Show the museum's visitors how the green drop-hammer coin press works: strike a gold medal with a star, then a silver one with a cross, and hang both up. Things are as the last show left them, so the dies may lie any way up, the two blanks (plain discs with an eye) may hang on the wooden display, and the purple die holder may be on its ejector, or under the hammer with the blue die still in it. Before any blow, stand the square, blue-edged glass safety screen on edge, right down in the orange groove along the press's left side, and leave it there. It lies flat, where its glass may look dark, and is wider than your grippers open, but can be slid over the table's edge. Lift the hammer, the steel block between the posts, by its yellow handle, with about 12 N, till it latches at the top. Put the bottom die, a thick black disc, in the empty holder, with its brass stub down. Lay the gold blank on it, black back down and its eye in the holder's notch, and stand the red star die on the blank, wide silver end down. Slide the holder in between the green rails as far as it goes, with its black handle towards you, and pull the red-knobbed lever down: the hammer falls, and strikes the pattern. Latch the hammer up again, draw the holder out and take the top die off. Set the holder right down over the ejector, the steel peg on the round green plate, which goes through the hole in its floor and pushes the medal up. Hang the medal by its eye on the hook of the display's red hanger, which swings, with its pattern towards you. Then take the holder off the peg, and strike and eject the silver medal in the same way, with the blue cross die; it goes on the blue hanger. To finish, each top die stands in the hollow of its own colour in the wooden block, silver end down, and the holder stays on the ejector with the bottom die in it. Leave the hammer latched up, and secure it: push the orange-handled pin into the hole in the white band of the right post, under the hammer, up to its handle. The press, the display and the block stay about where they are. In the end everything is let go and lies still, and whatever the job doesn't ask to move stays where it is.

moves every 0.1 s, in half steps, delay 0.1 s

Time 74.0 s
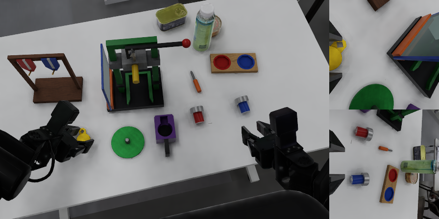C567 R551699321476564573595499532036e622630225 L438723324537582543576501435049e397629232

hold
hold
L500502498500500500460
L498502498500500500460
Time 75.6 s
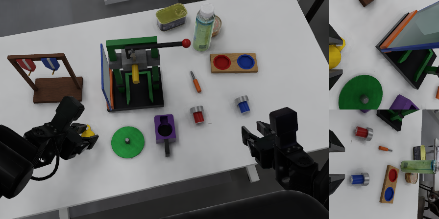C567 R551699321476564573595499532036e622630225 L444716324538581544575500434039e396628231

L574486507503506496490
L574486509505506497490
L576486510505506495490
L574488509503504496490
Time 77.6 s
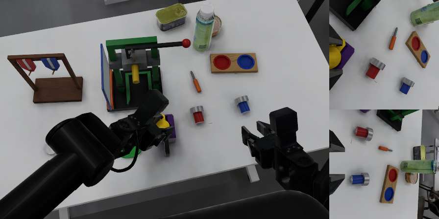C567 R551699321476564573595499532036e622630225 L496710328551573545566500425039e417640242

L517502508504502499490
L513498507
L505498503
L504496503
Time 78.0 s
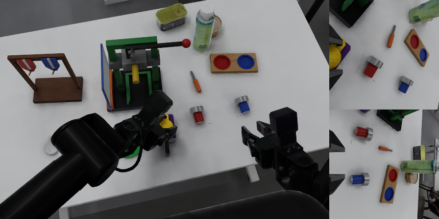C567 R551699321476564573595499532036e622630225 L498711329551573545566500425039e419641243

L504496503
L504496503
L504496503
L502496502
L502498502
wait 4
L496502499
L495506497498502500490
L493508494
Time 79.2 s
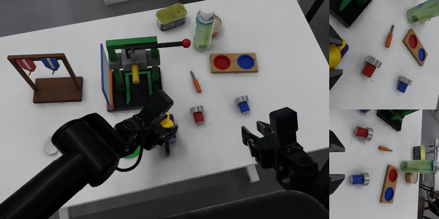C567 R551699321476564573595499532036e622630225 L498711329552572545565500424039e419641243

L489510496
L491508496500502500490
L491510494
L489512492500502502490
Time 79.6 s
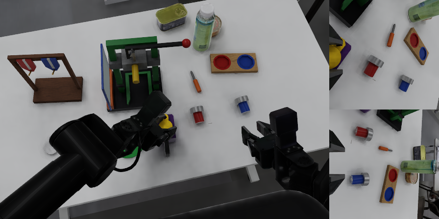C567 R551699321476564573595499532036e622630225 L497712329553572545564500423039e418641243

L491512492
L493510493
L495506493
L495506495
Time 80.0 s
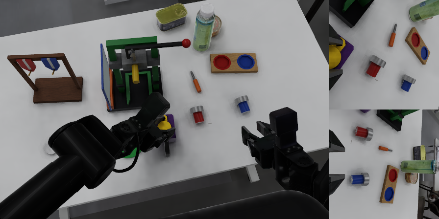C567 R551699321476564573595499532036e622630225 L497713328553572545564501423039e417640243

L495506495
L495506495
L495506495
L497506495
L497504495
L498502498
hold
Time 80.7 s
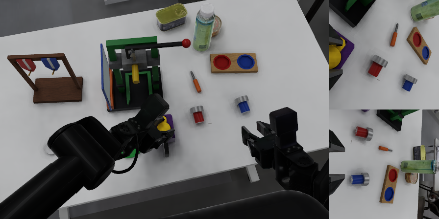C567 R551699321476564573595499532036e622630225 L496713327553572544564501423039e417641242

hold
L500500500500502500515
L500500500500502500515
L500500502500500500513
L501498504
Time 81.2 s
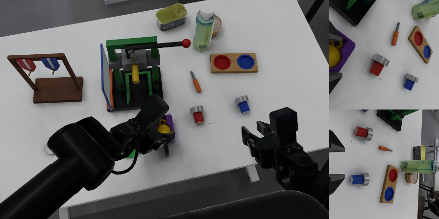C567 R551699321476564573595499532036e622630225 L496714327553573544563500423051e417641242

L501498504
L502496502
L502496502
L502480500
L502462500
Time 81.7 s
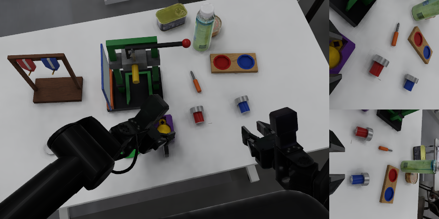C567 R551699321476564573595499532036e622630225 L496713327553573544563500423053e417640242

L497454504
L493456503
L494474501
L494492501
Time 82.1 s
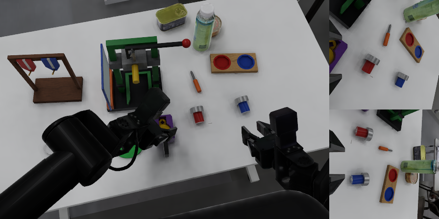C567 R551699321476564573595499532036e622630225 L497705327554572544563500423053e415639243

L494504499
L496504497
L496504497
L496504499
hold
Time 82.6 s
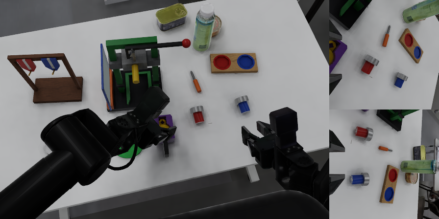C567 R551699321476564573595499532036e622630225 L496704328553572544563500423053e414638242

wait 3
R498502502499494494500 L472498488500490500500
R493504505503486486500 L443496478502480498500
R490502508505480485500 L428498471502476498500
R493502505502486490500 L452502476500484498500
R497502505502488488500 L455496479503484496500
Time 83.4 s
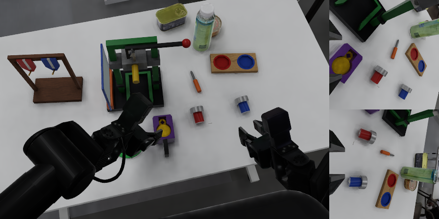C567 R550699321474565572591492541036e622629228 L485704324547572551573502431053e408638234

R493504505505484485500 L445492478503478496500
R491504506505480485500 L430496471502474498500
R495504505502486488500 L455498479502484498500
R497502505502488488500 L456498477501484496500
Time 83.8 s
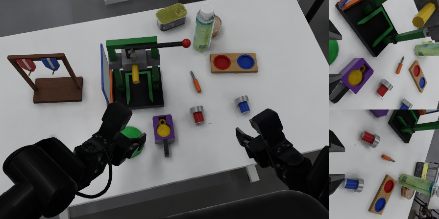C567 R548700322472565570585482550036e623629232 L474703320539571559582502442053e402637225

R493504505503484486500 L444492476503478496500
R493504507505480485500 L428496471504476499500
R494500507504486489500 L453500478502484498500
R497502505502488488500 L453500478500484498500
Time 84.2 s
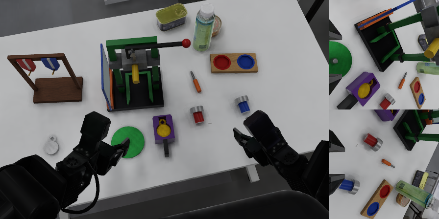C567 R547701323470566569577474559036e623628235 L463702316532569565589502454053e397634216

R493504505503484486500 L443492478503478496500
R491504506505482485500 L430494471502474498500e483482443
R495502505504488489500 L454500476502484498500e490490457
R495502505502488488500 L456500477502484498500
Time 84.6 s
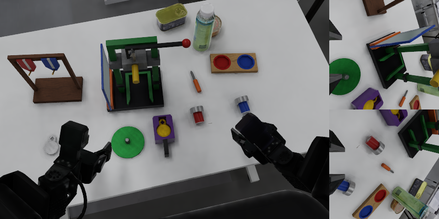C567 R545702324469567567567465565036e622628238 L451700312522568570595502468053e394631208

R495504505503482486500 L442496474502478498500
R493502507505480485500 L432494472502474498500
R497502505504488489500 L454498476500484498500
R495502505502488488505 L454498476502484498500
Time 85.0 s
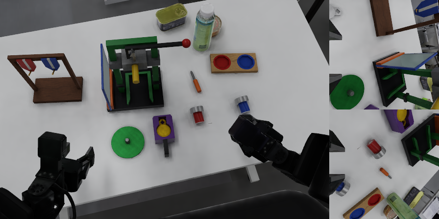C567 R544702325468568565556458571036e622627242 L440700308513566574598502482053e391627201

R495504505503484486500 L441494478505478497500
R493504507505482485500 L431498469502476498500
R497504504502488488500 L452500476500484500500
R493504505503482484500 L482500488500494500500
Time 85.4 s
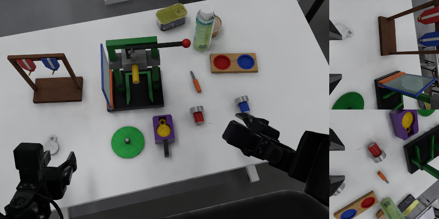C567 R542703325467570564544452576040e621627245 L429699303503565576600501496053e388622196

R490504508506472479500
R488506510507470475500 L502496500
R490508510507472475500 L502496502
R485508511507470475500 L500496502
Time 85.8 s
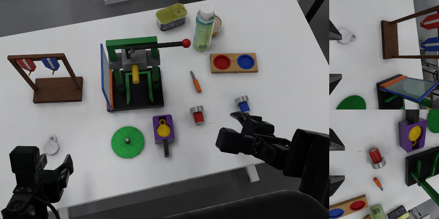C567 R540704326467573560521443580040e620626250 L428699302502565576600501497053e388621195

R486508509507470475500
R486506509507470475500
R484506509507470475500
R483506511507470475500
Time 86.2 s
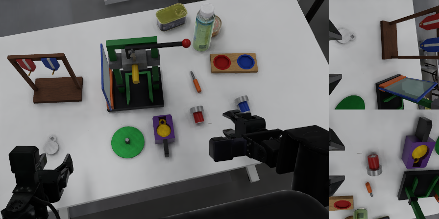C567 R537706328468576557492438578040e618625256 L428699302502565576600501497053e388621195

R483508511507470477500
R485506511507470475500
R488506510507470475500
R484506509507470477505
